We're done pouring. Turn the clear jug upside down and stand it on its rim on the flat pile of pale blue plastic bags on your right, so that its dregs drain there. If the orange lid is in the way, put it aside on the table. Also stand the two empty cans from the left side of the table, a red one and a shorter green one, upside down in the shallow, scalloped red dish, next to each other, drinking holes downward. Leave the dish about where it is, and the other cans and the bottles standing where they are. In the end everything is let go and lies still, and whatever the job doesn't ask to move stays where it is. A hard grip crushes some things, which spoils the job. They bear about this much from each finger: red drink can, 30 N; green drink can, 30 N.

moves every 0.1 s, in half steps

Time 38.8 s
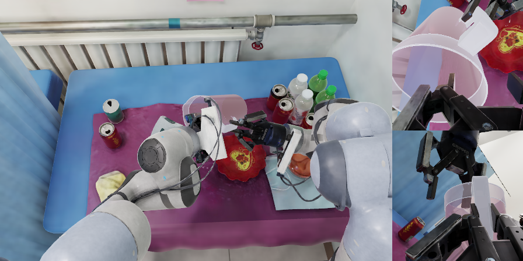C564 R525711358405468507530426560020e581632294 L509719356536577553523547415077e444618234

R509504506 L500498502500502500517
R509504506
R509504506
R509504506
R509504506
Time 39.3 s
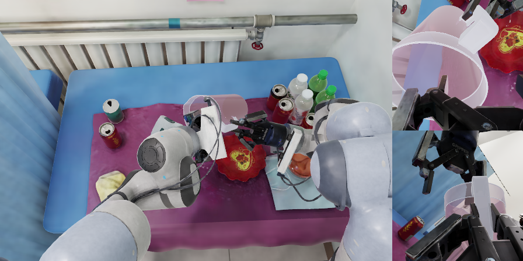C564 R526711359405468508530426560019e581632294 L509719356536577553524547415088e444618234

R505504503
R503504503
R502504500
hold
L494488488
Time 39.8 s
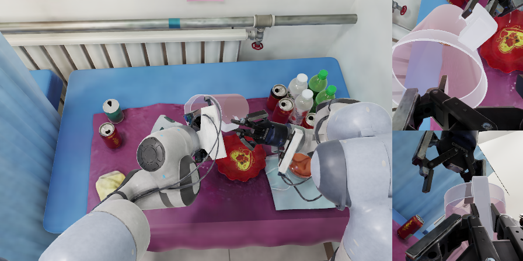C564 R526711359405469508530425559019e581632294 L509719356536577552523547415088e444619233

L486474480
L469448464
L454428450
L437424442
L426428438503492503500
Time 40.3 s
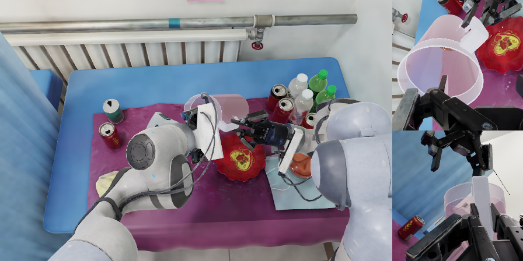C564 R526711359405469508530426560019e581632294 L507709351539577550520546414088e441621221

L429446444503490503500
L435462454501490504500
L450484470501490504500
L462500485499490504500
L472510496499490504500
